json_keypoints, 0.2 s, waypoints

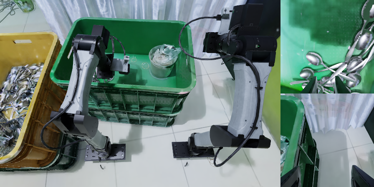R 330 -253 522, 78 -6 -62, -8 -100 0, 59. L 304 166 377, 25 -10 -96, -97 2 -26, 21. Camera -120 33 941, 48 0 -87, -3 -100 -2
{"right": {"points": [236.5, -245.9, 596.2, 333.3, -214.1, 521.4, 327.1, -292.8, 521.6]}, "left": {"points": [273.7, 178.3, 492.2, 284.4, 166.3, 371.5, 324.0, 165.5, 382.1]}}

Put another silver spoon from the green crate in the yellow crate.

{"right": {"points": [236.8, -247.3, 596.2, 333.1, -213.5, 521.6, 327.8, -293.2, 521.4]}, "left": {"points": [265.3, 146.9, 441.3, 252.1, 135.3, 320.7, 291.6, 121.7, 325.0]}}
